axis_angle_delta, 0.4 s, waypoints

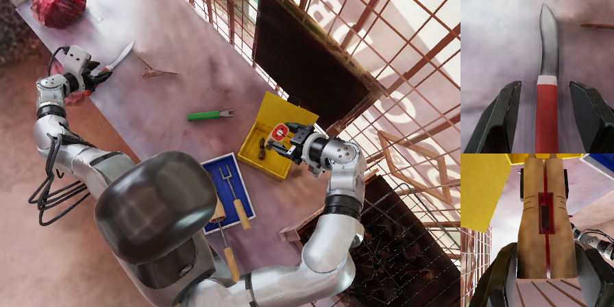R 307 29 182, -16 75 -64, -98 -21 0, 42. L 104 508 22, 79 21 -58, 26 -96 1, 40. Camera 89 -77 867, 16 20 -97, 78 -63 0

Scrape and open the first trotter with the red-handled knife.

right position: 0.0 0.0 0.0; gripper: 0.0
left position: 0.0 0.0 -1.2; rotation: 0.07 0.95 -0.29 1.1; gripper: 4.0
